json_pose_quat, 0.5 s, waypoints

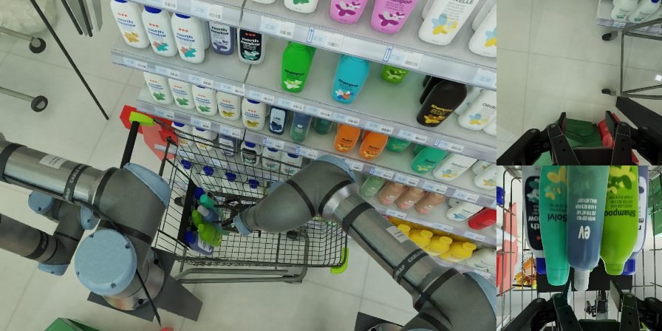R 330 249 -512, -22 94 -25, -97 -23 1, 60. L 140 684 -441, 3 1 -100, 16 -99 0, 62. Camera -52 2 1022, 37 11 -92, 29 -96 0
{"right": {"position": [0.330, 0.249, -0.512], "rotation": [0.376, -0.619, 0.494, 0.482], "gripper": 0.060}, "left": {"position": [0.140, 0.684, -0.441], "rotation": [0.003, -0.997, -0.080, -0.017], "gripper": 0.062}}

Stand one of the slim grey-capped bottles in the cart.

{"right": {"position": [0.337, 0.211, -0.471], "rotation": [0.364, -0.629, 0.506, 0.464], "gripper": 0.061}}
